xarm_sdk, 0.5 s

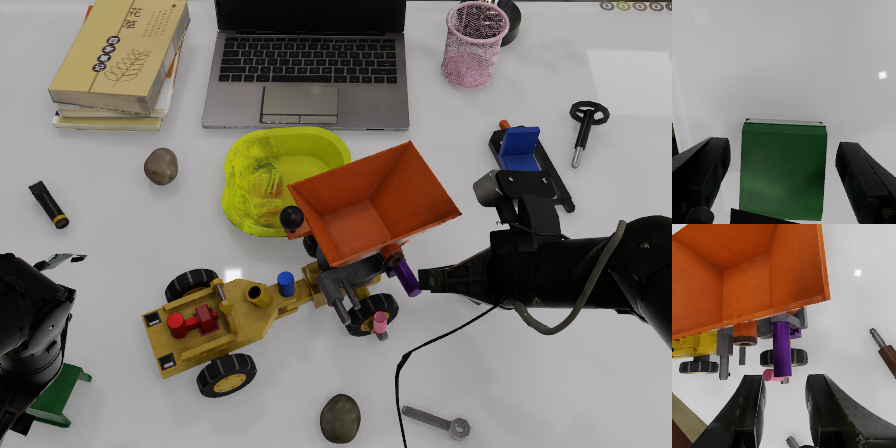R 340 -151 138, 38 59 -71, 33 -81 -49, 25. L 278 277 37, 8 31 -95, 97 -24 0, 68. Camera 6 -37 726, 56 -1 -83, -1 -100 0
right.set_servo_cartesian([340.4, -151.2, 137.8, -145.3, -30.3, 3.2])
right.set_gripper_position(234)
left.set_servo_cartesian([277.8, 277.4, 37.0, 179.7, -18.4, 76.0])
left.set_gripper_position(646)

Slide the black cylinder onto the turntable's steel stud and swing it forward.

right.set_servo_cartesian([340.3, -151.1, 137.9, -145.3, -30.3, 3.2])
right.set_gripper_position(230)
left.set_servo_cartesian([274.6, 266.1, 74.3, 179.7, -18.4, 76.1])
left.set_gripper_position(655)
